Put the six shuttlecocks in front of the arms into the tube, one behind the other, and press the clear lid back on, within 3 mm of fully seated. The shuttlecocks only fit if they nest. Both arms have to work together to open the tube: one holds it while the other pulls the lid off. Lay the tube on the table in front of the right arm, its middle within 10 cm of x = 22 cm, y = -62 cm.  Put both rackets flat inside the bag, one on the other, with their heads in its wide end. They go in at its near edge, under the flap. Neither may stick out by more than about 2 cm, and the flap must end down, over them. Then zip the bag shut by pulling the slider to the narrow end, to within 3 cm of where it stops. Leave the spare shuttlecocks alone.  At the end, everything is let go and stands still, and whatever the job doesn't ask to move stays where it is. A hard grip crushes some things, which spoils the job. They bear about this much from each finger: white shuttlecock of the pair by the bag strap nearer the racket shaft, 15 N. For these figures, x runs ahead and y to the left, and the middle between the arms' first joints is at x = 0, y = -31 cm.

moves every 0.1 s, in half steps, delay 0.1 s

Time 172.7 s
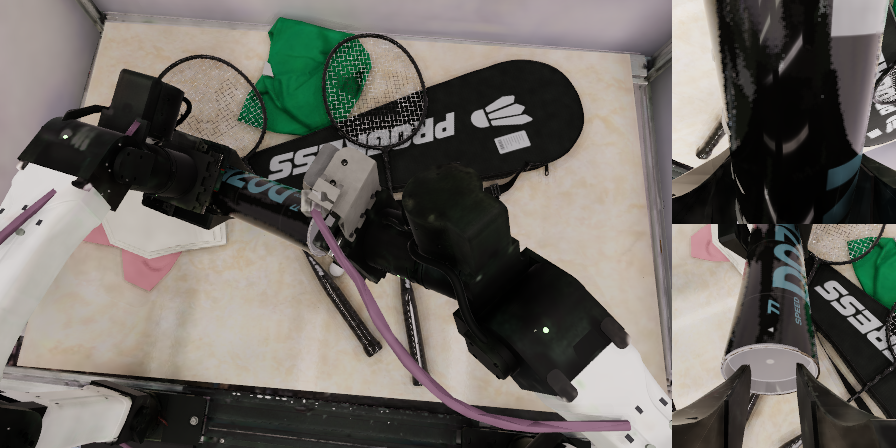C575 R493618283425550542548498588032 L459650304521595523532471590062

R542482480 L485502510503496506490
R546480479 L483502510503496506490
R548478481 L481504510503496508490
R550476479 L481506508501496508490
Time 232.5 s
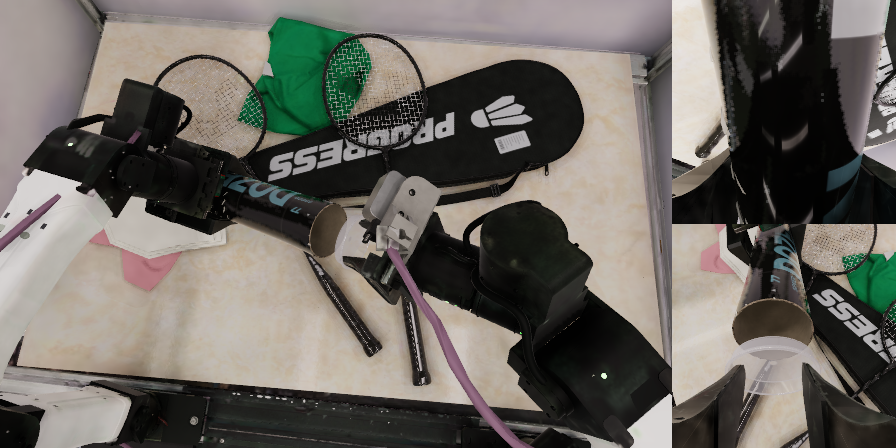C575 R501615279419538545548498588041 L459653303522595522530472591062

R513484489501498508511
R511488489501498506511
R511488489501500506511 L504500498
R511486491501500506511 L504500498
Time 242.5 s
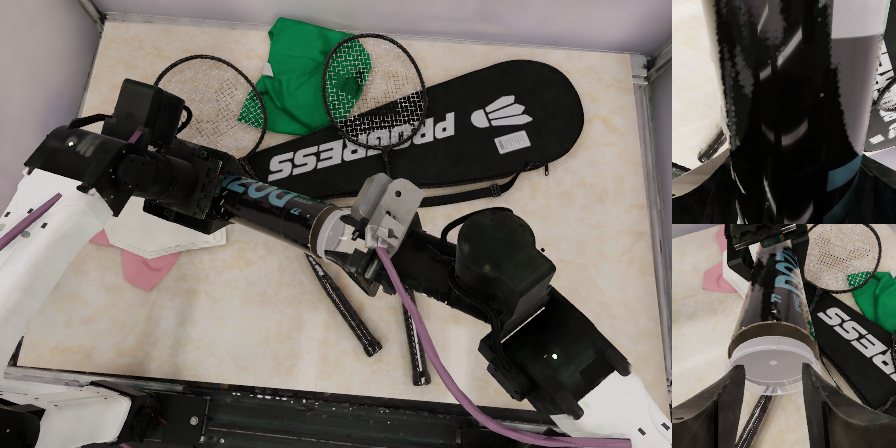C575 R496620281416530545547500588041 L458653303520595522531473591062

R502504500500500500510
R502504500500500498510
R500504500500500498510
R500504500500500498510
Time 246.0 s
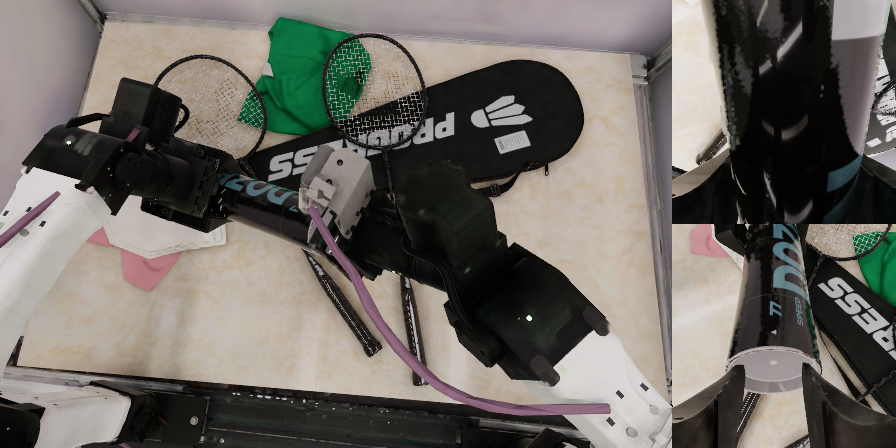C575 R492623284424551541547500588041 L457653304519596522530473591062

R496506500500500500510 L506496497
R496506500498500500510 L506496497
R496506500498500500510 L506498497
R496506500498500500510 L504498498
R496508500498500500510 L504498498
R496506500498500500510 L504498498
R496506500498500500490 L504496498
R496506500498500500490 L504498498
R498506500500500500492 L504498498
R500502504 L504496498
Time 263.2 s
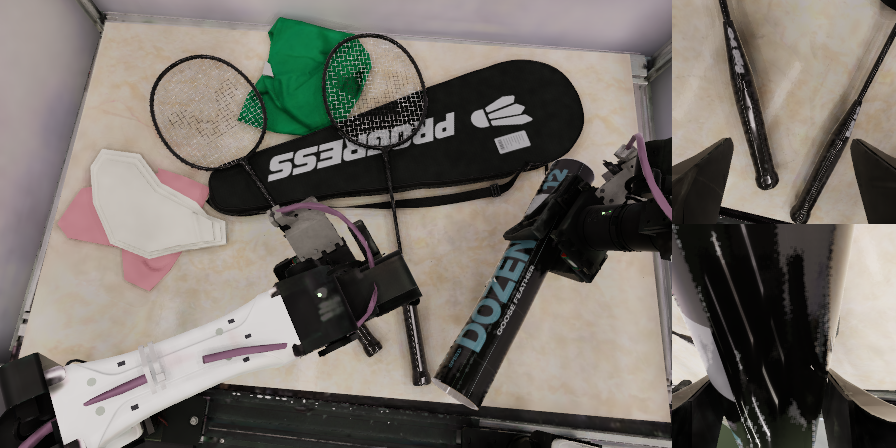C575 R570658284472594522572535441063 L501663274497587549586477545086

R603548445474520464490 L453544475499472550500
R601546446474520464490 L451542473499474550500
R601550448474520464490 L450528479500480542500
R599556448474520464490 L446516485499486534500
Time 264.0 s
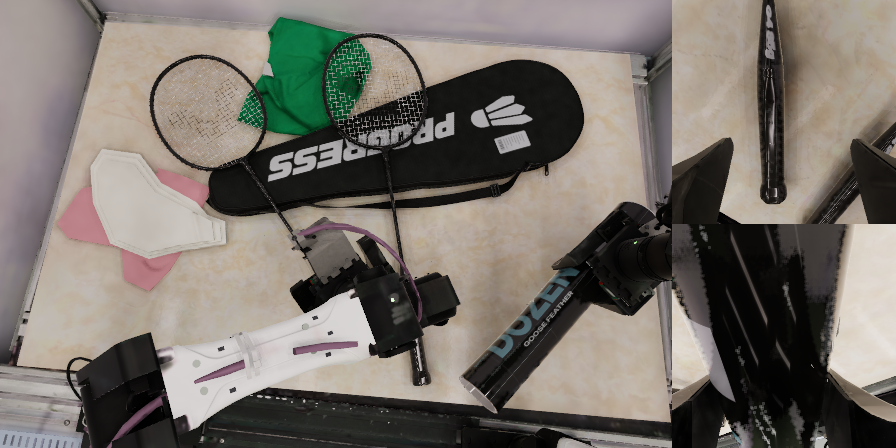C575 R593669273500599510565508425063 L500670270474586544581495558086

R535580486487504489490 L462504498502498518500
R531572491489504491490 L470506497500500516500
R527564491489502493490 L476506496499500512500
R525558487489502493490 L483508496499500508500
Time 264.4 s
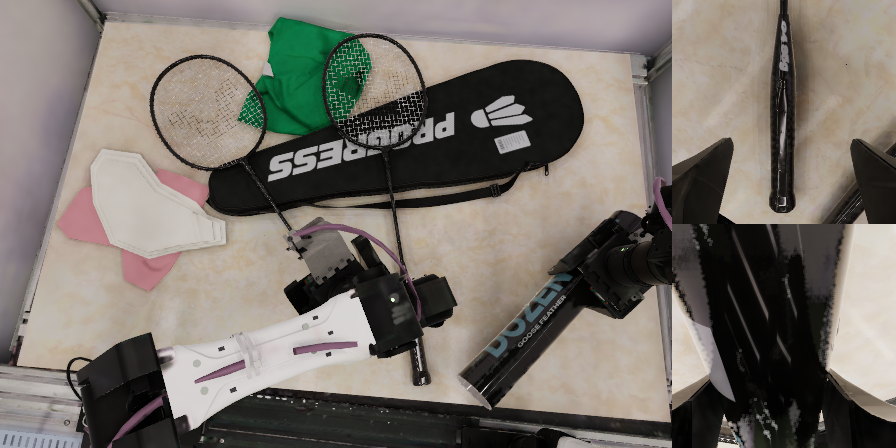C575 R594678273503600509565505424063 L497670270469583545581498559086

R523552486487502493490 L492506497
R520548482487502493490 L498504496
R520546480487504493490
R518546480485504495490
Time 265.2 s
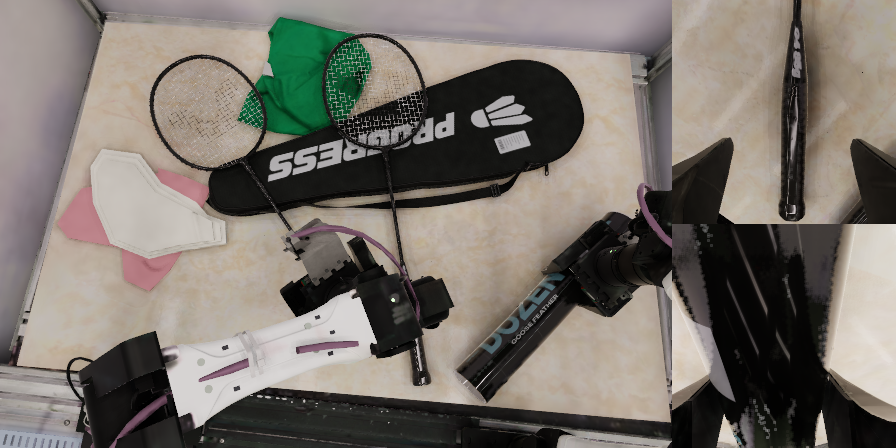C575 R595684274504599511565506424063 L495670270466583545581501559086

R516528476485504495490
R516528476485504495490
R516528474485504495490
R514526477485502495490
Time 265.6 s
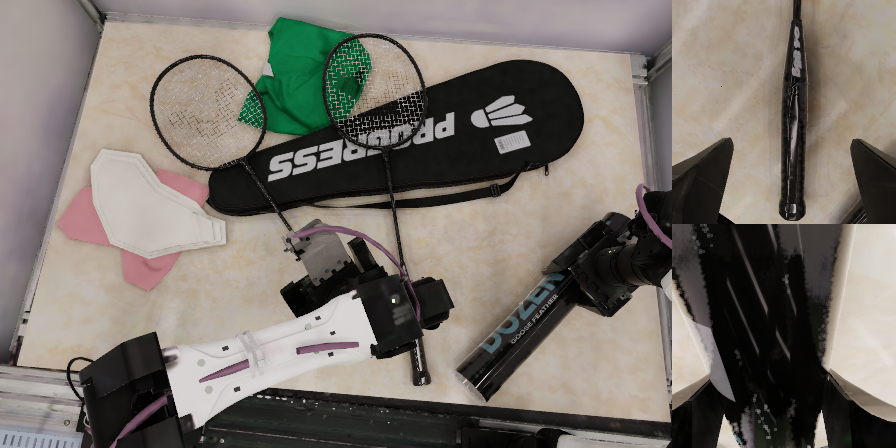C575 R596685274505599510565504424063 L495670269466583545581501559086

R510516483490502497490
R507508487492502499490
R505506487494502499490
R505506487494502499490
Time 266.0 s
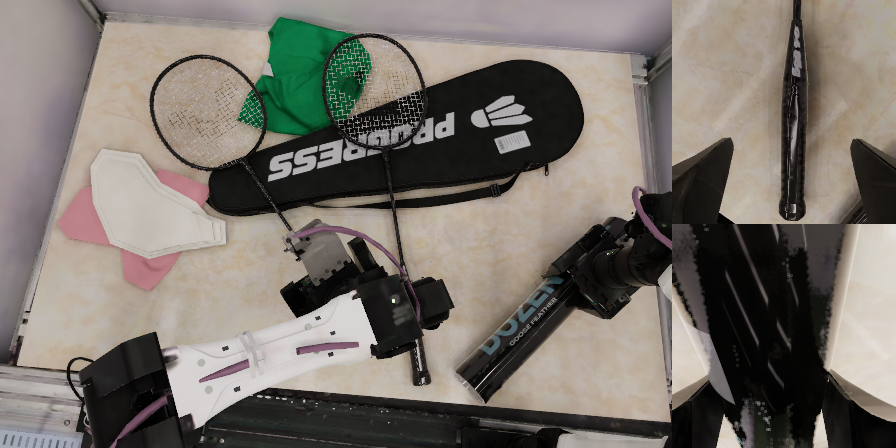C575 R597687273505600507565502424063 L495670269466583545581501559086

R505506487494502499490
R505506489494502499490
R503504490494502499490
R503504490
R503504490
R505504489
R505504489
R505504489
R505504489
R503506492
R503506490
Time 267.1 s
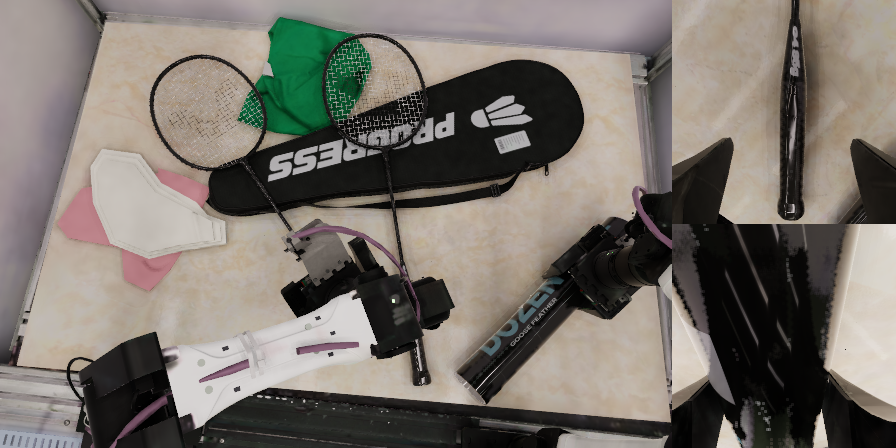C575 R597687272505600507565502424063 L495670270466583545581500559086

R503506490
R503504490494502499525 L497528506498500500464
R503504490494502499525 L493550513498500500464
R503504490494502499524 L493554513498500500473
R496496500 L498554516
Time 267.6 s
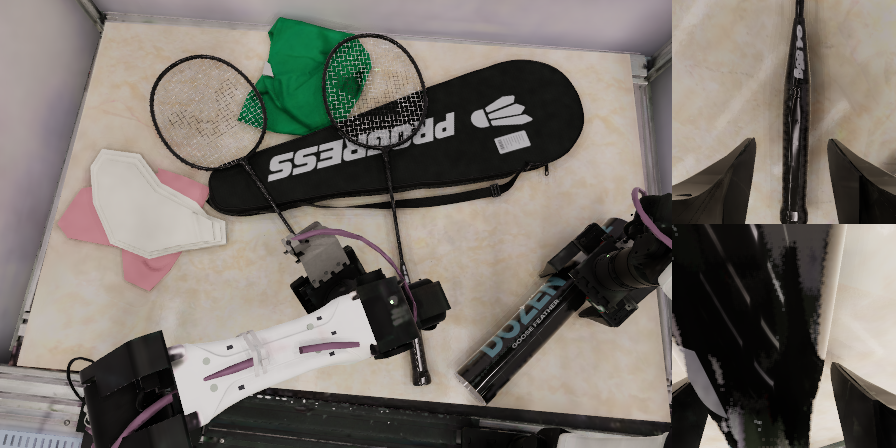C575 R598689270507600503564498423085 L494674269466582545581502559052

R491490511508498503500 L502544520
R489490513508498503500 L500538522
R489490513508498503500 L500528518
R491490513508498503500 L500522516
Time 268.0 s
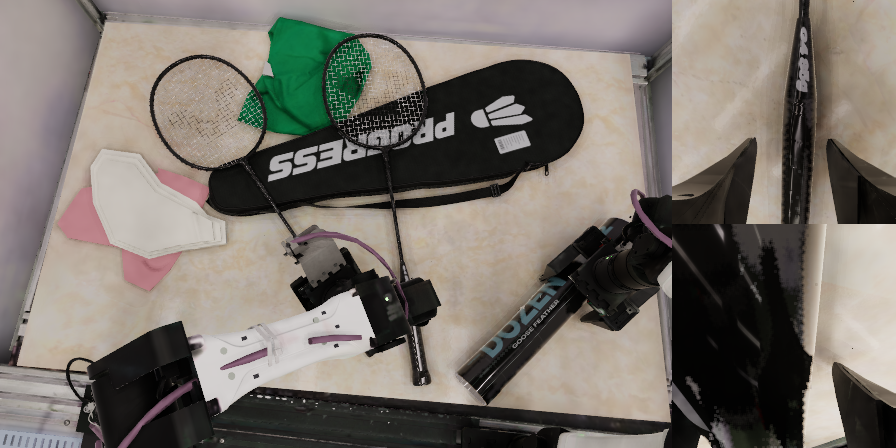C575 R598689269507600501564496423086 L494682270466583545580501560051

R493490513508500501500 L499518514
R495492511506500501500 L497520514
R497496508 L495520515
R499500506 L493520513
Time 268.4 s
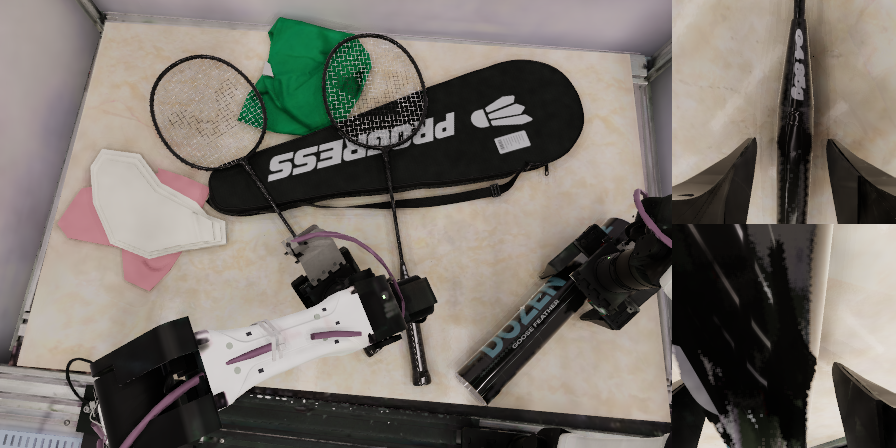C575 R598688270506600503564498423086 L494685271467583545580500559051

R499500506 L493520513
R500502504 L495516513
R500502504 L495510513
R500500504 L497504510
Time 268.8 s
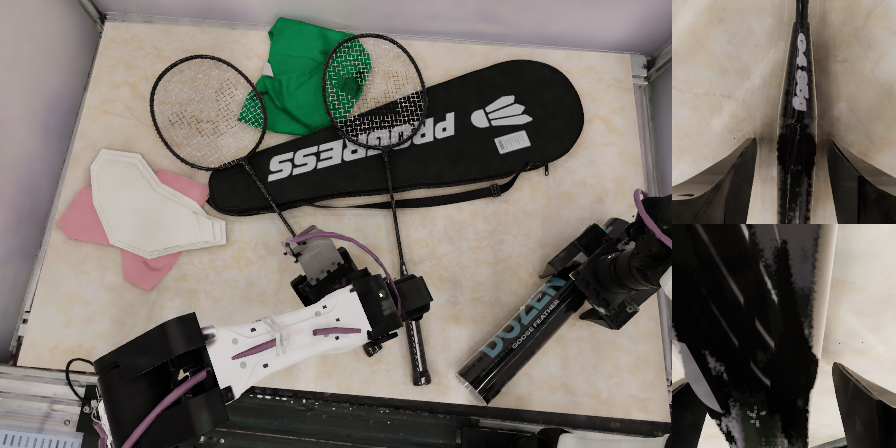C575 R598688270506600504564499423086 L493687272467583545580500559051

L495502509
L495500509
L495500509
L495500509
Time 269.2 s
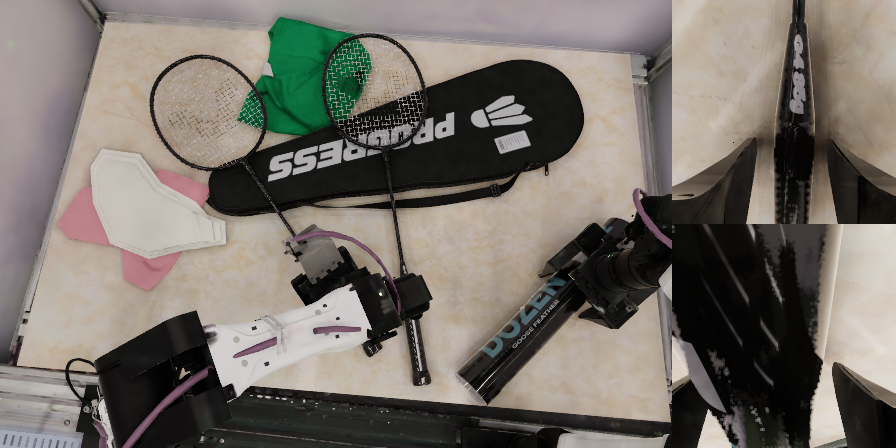C575 R598688271506600504564499423086 L494688272467583545581500559051

L496500504
hold
hold
hold
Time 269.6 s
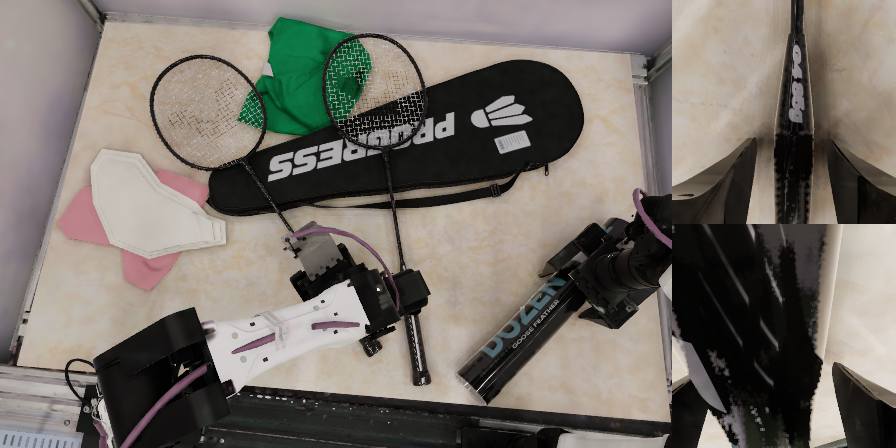C575 R598688271506600504564499423086 L493688273467583545581501559051

R502470502 L500500500502500502460
R502440502 L500500500502500502460
R500414500 L500500500502500502461
R497424492 L500498500502500500476
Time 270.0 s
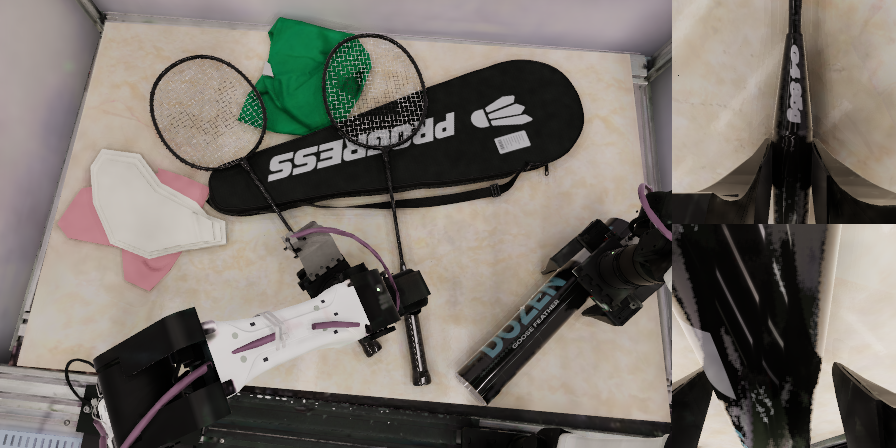C575 R598684272506600505564499423086 L493688273467583545581501558026

R495424490502504504500 L500498500500500500476
R491432489505508508500 L500498500500500500476
R491436491505512510500
R494436497509512509500
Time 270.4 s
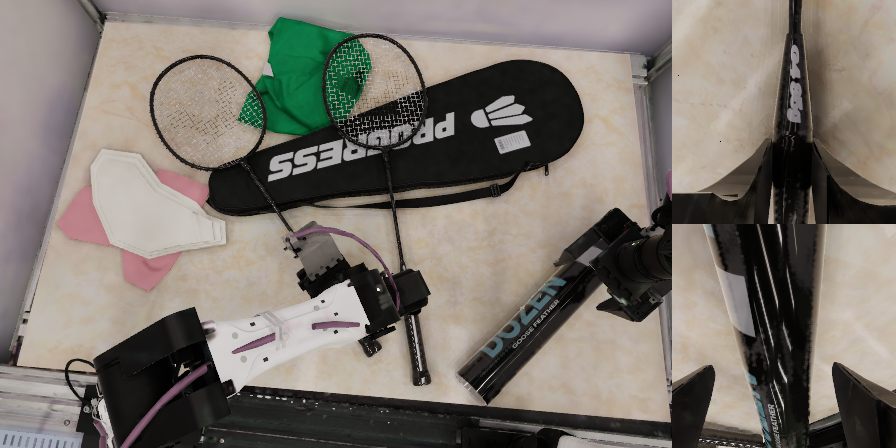C575 R598674274506600508563502423086 L493688273467583545581501558026

R497450494507512507500
R499460494507514509500
R500468496507514509500
R500470498509514509500
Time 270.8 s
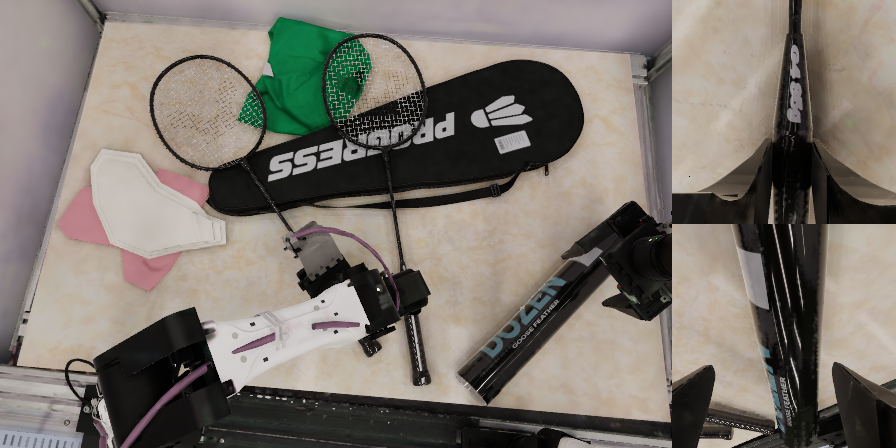C575 R597667275504599511560507420086 L493688273467583545581501558026

R502468502511514507500
R502468504511514507500
R502468504513514507500
R502470504513512507500
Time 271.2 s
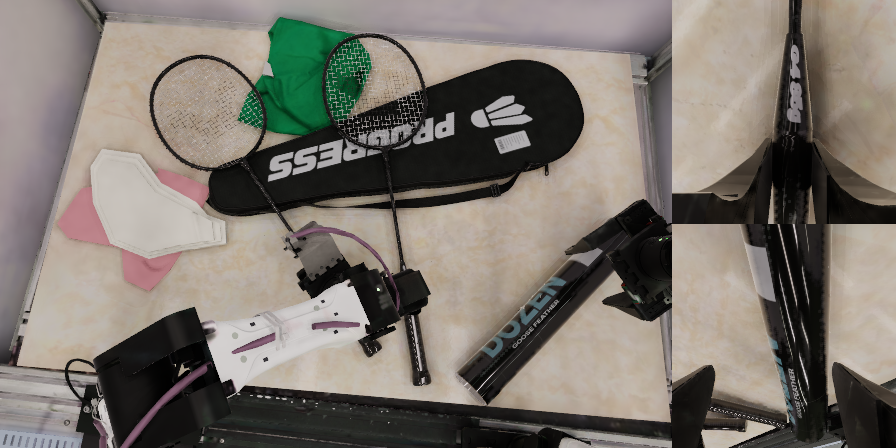C575 R597665276501599515555512418086 L493688273467583545581501558026

R502474502509510505500
R502480500506508503500
R504484498504506504500
R504488496
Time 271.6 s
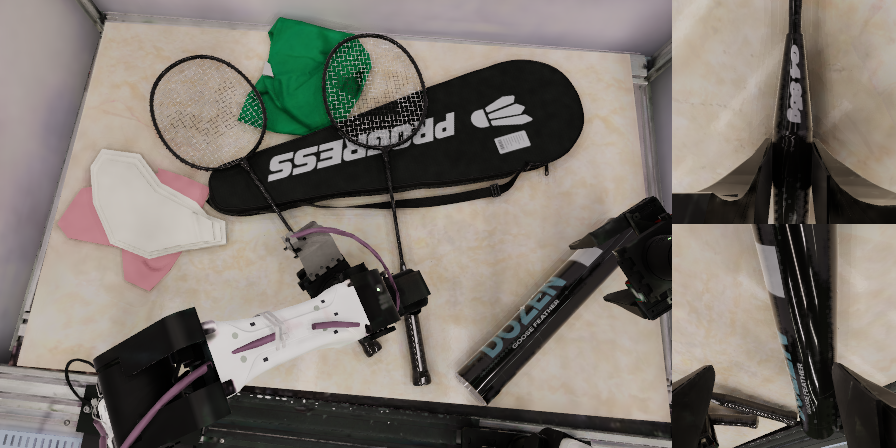C575 R597663277499598518552516416086 L493688273467583545581501558026

R503490494
R505490493
R506490495
R504492496
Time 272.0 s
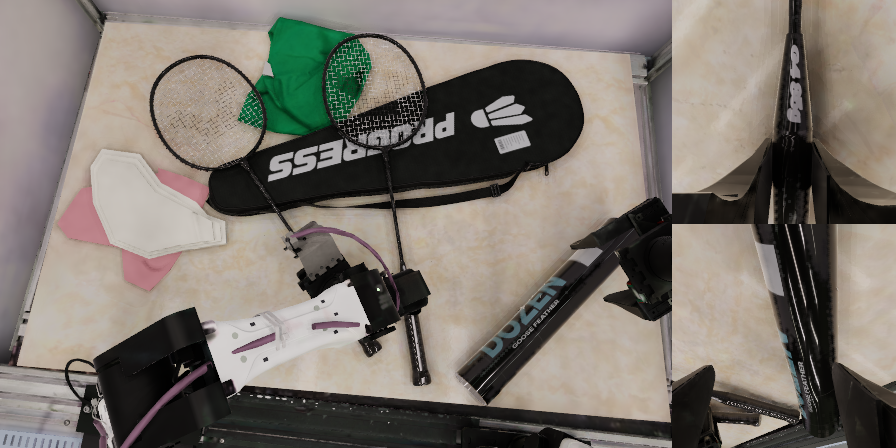C575 R597662276499598519551517415086 L493688273467583545581501558026

R500496500
hold
hold
hold
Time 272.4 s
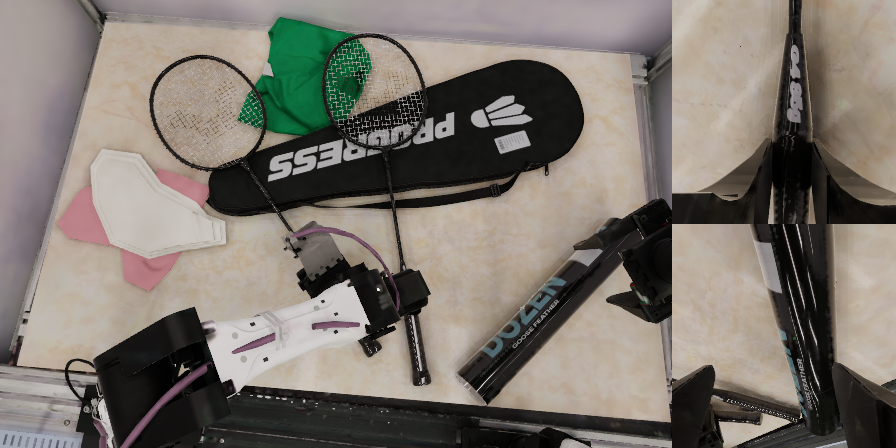C575 R597661276499598520550518415086 L493688273467583545581501558026

R499478512511510505500 L500468500
R498456524521520512500 L500436500
R499436534532530517500 L474416505498506498490
R500426540536536520500 L452404507500514496490
R496432539534534521500 L422422508500522496490
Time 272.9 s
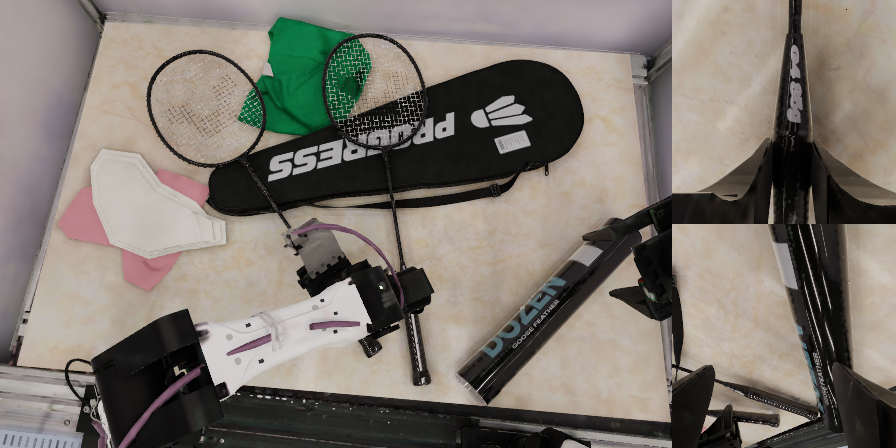C575 R598655279497596529541528413086 L492683273466583544582502558026

R494444539530530521500 L402448510498526498490
R496450539528526519500 L401478512498530498490
R499464534522520514500 L441494514502526496490
R504462536523520512500 L453494517503528492490
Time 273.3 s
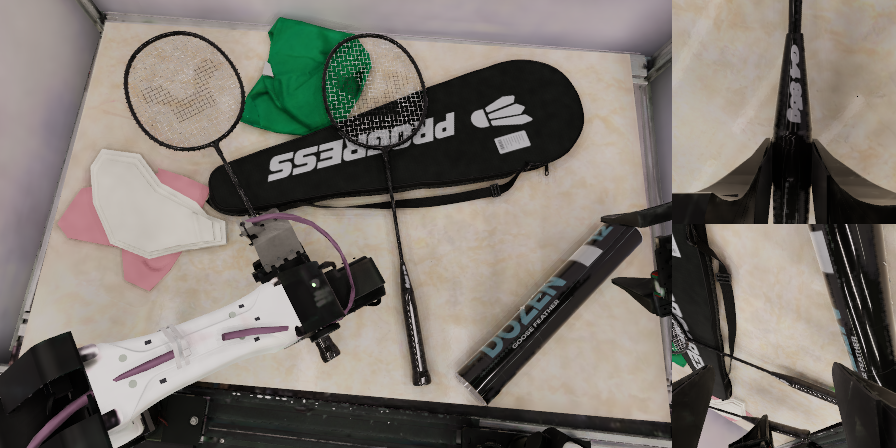C575 R597647282493591541525542412086 L475675273469584545586505550026

R504458536525520510500 L458492522505530489490
R504450538529522511500 L436494523505532489490
R505460534525518508500 L452490523505524489490
R505474526519512506500 L458488520505528487490
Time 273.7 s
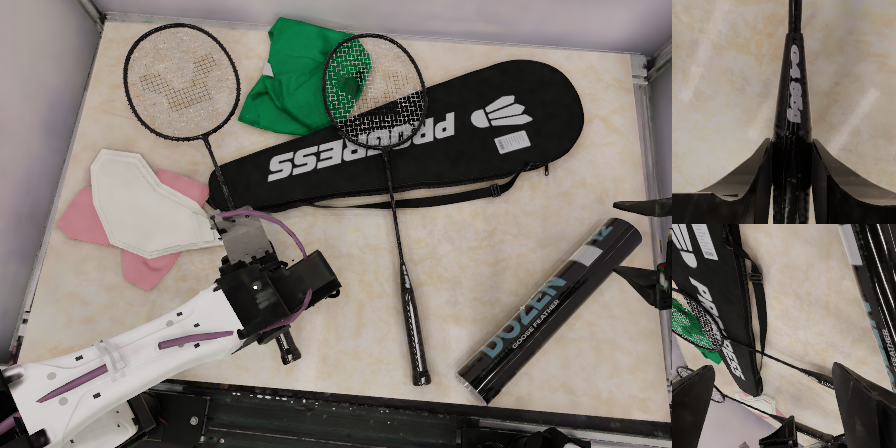C575 R596642285493586550514551415086 L463676274473584547591507540026

R506490519510506503500 L462492522505532487490
R506500516506502501500 L442498518503534490490
R505502514 L458494518505526489490
R507502513 L464490518507530487490
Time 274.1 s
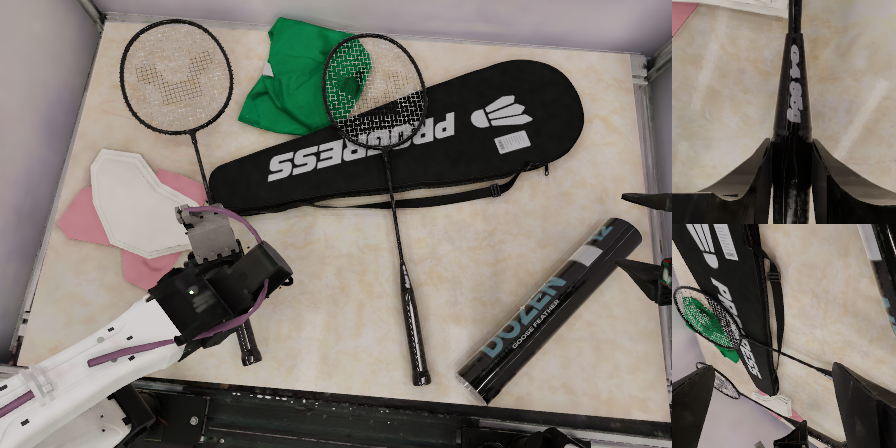C575 R596639287493584554509554417086 L451675274478585547595507531026

R505502512 L464494518507534487490
R505504508 L445498514505538487490
R502506504 L459492516507530489490
R502508500 L466490518509534489490
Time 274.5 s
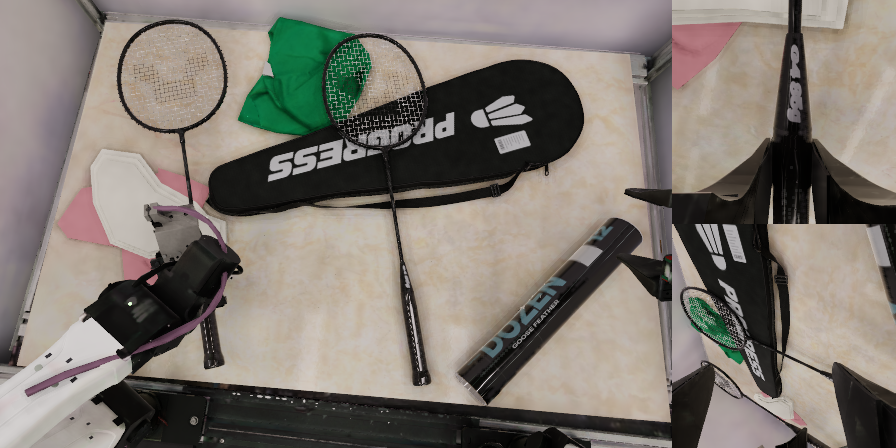C575 R597638288494582556510557418086 L440676274484586548597506523026

R500510498 L464492518509538489490
R500510498 L447496515509540489490
R500510498 L462492520511532489490
R498508498 L466490525513540491490
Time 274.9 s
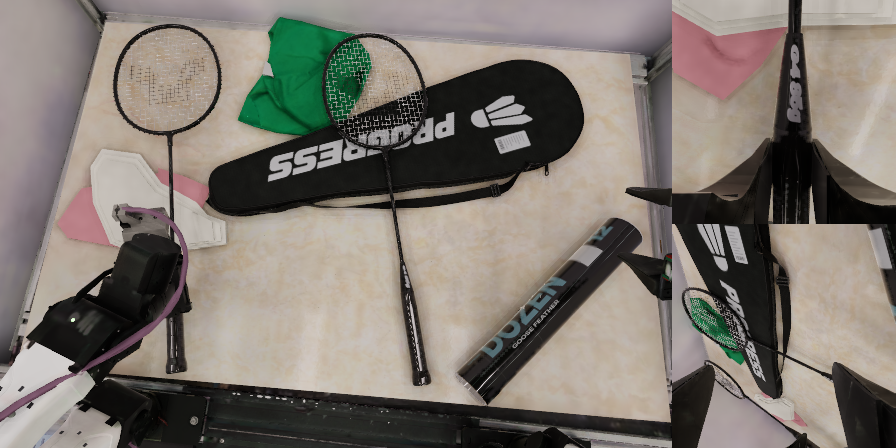C575 R597638288494582557510557418086 L428676272489588547599505514026

R498506496 L463492530513544491490
R498504496 L445494532513546489490
R498502496 L461488534517538490490
L466486542519546492490
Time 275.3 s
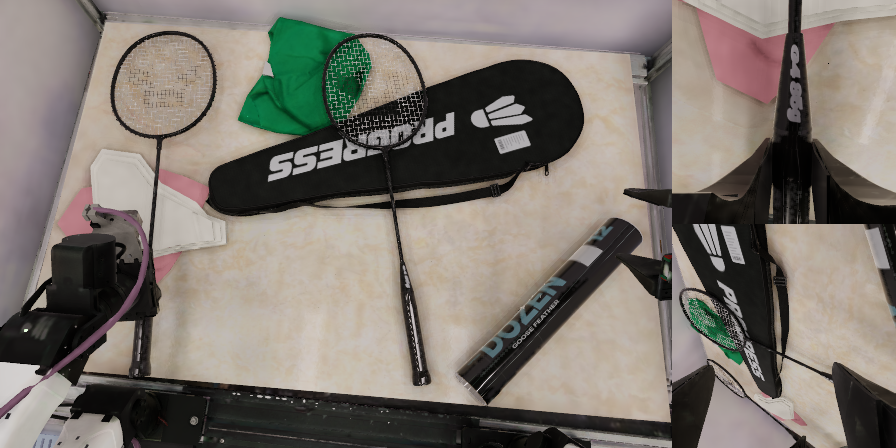C575 R597639288493583556509556418086 L417676271494589545600503506026

L463486548519550492490
L443484552519550492490
L453482555521540494490
L454470567528546495490
